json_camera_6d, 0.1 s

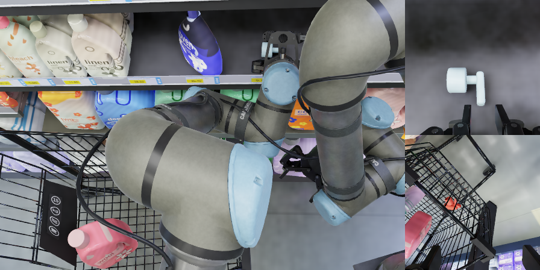R 232 131 1195, -36 57 74, 78 62 -10, 87. L 195 -180 1208, 15 -29 94, 99 6 -14, 29. Camera 860, -10 -39 -92
{"right": {"position": [0.232, 0.131, 1.195], "rotation": [0.513, -0.537, 0.670, 0.779, 0.619, -0.100], "gripper": 0.087}, "left": {"position": [0.195, -0.180, 1.208], "rotation": [0.020, -0.954, -0.299, 0.988, 0.065, -0.139], "gripper": 0.029}}

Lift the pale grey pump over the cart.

{"right": {"position": [0.232, 0.132, 1.195], "rotation": [0.512, -0.538, 0.670, 0.779, 0.619, -0.099], "gripper": 0.088}, "left": {"position": [0.199, -0.189, 1.236], "rotation": [0.012, -0.947, -0.321, 0.988, 0.061, -0.143], "gripper": 0.029}}
